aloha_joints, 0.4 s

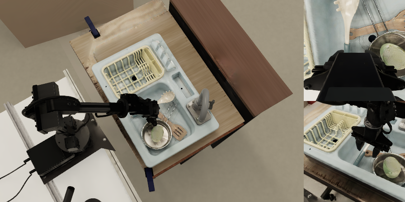R joints -20 -6 41 16 52 -30, 233 -58 93, 10 16 -98, -1 -99 -16, 35. Camera 110 -278 1031, 16 25 -96, 84 -54 0
[-0.349, -0.102, 0.716, 0.287, 0.905, -0.518, 0.63]

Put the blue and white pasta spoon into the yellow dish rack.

[-0.323, -0.102, 0.757, 0.355, 0.840, -0.484, 0.52]
